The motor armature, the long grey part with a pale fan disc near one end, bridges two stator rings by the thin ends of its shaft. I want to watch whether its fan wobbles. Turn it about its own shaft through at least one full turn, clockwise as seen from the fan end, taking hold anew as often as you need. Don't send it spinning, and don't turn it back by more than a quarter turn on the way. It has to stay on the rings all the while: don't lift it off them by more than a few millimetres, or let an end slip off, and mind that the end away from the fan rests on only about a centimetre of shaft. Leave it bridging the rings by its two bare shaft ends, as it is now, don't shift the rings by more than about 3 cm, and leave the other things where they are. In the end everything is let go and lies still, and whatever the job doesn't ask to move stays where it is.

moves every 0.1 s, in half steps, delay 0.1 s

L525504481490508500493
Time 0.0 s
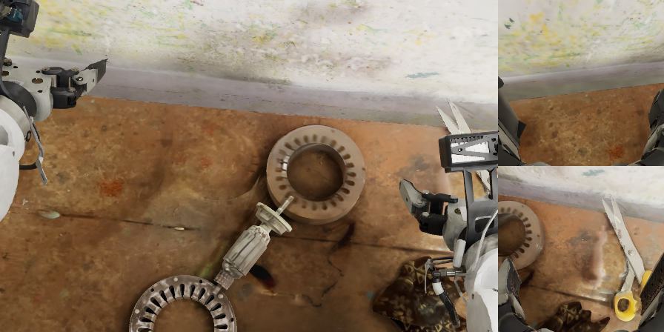C572 R560714315494559581599494511121e571706195 L440706351515557581598500482121e414698229

L548506462480514501494
L549498468482514501500
L549500470482514501493
L556506462480518501493
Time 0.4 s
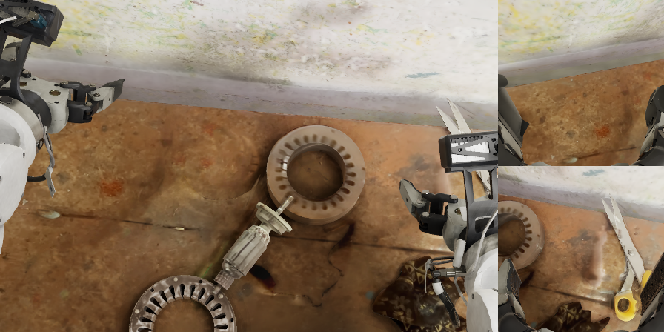C572 R560714315494559581599494511121e571706195 L448708344521568570596498474113e414698231

L551504468484516501495
L549506468482514501492e487488523
L556512462478516501493e483484529
L545512468482514503500
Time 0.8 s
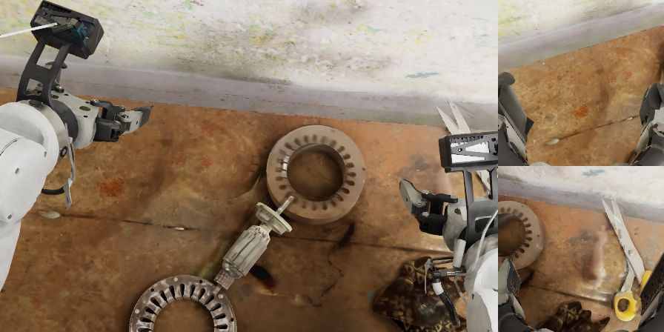C572 R560714315494559581599494511121e571706195 L459710336528578556593493463102e414696236

L545514466482514503493
L552518460478516501494e487482531
L551514466482516501500e473476533
L539518468482514505493
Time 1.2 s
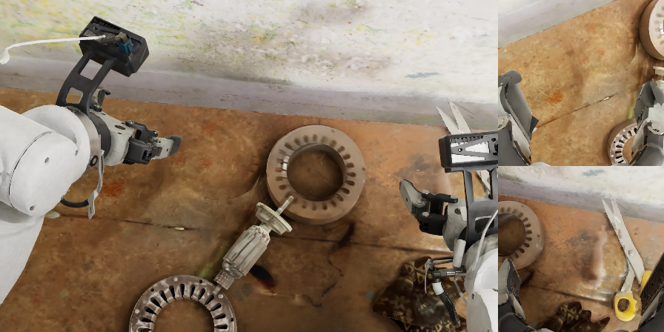C572 R560714315494559581599494511121e571706195 L469713328533585542589488455096e412693241

L548522462478516503493
L543520468482514503495
L541520468482514505492
L548524462478516503493e490462544
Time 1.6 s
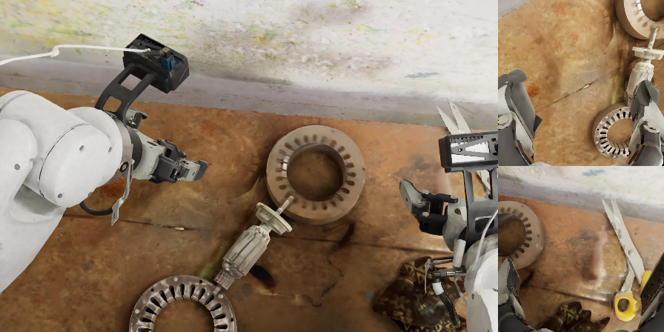C572 R560714315494559581599494511121e571706195 L479718320536590525584481449087e408687248

L541522468482514503500
L539524470482514505493
L548526462480516503494e516476535
L545522466482514503500
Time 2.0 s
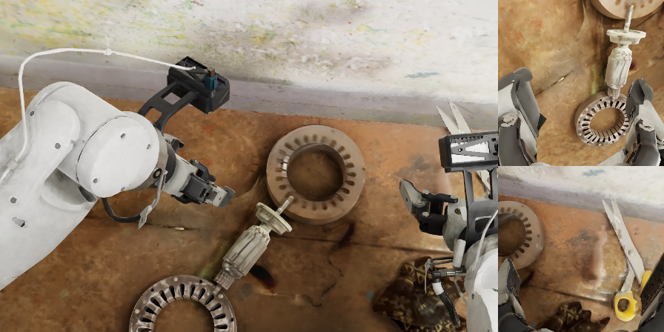C572 R560714315494559581599494511121e571706195 L488723313536593507578474443078e409683255

L523512483490508502500
L521510485492506500493
L523512485490508500493e503476524
L525514483490508500495e501472528
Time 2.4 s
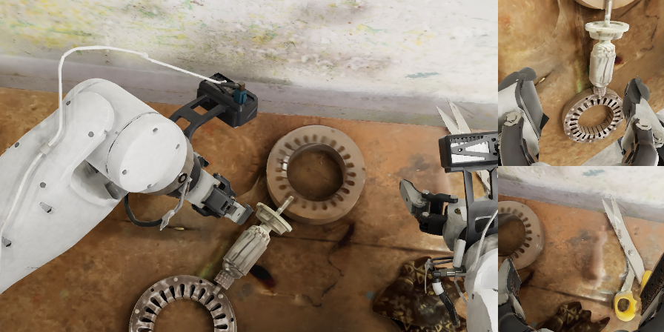C572 R560714315494559581599494511121e571706195 L494726308537593497574469441072e412680259

L512512491494504502500
L510510492496504502500
L512506491496504500500e501480518
L514504491496504500500e497472522
